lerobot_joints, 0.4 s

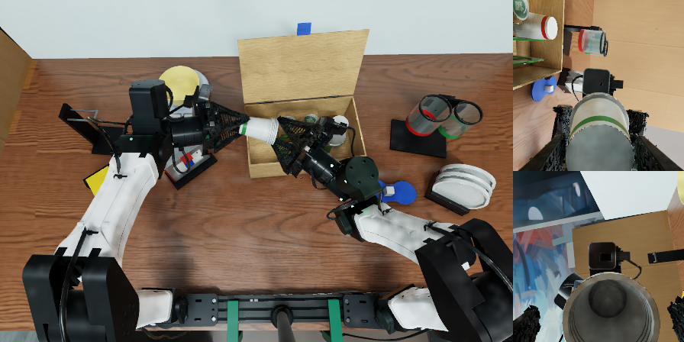R joints 28 94 32 71 -24 103, 355 6 247, 62 77 13, -5 21 -98, 73. L joints -3 90 64 -14 69 -54, 365 79 258, 24 -94 -23, 10 -21 97, 39. Camera 64 34 799, 35 3 -94, 1 -100 -3
{"right_j1.pos": 28.3, "right_j2.pos": 94.0, "right_j3.pos": 31.6, "right_j4.pos": 70.9, "right_j5.pos": -24.4, "right_j6.pos": 102.7, "right_grip.pos": 82, "left_j1.pos": -3.0, "left_j2.pos": 90.3, "left_j3.pos": 63.8, "left_j4.pos": -13.7, "left_j5.pos": 69.2, "left_j6.pos": -54.2, "left_grip.pos": 43}

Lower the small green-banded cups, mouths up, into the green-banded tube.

{"right_j1.pos": 28.2, "right_j2.pos": 94.1, "right_j3.pos": 31.9, "right_j4.pos": 70.7, "right_j5.pos": -25.0, "right_j6.pos": 102.7, "right_grip.pos": 61, "left_j1.pos": -3.0, "left_j2.pos": 90.3, "left_j3.pos": 63.8, "left_j4.pos": -13.7, "left_j5.pos": 69.2, "left_j6.pos": -54.2, "left_grip.pos": 37}
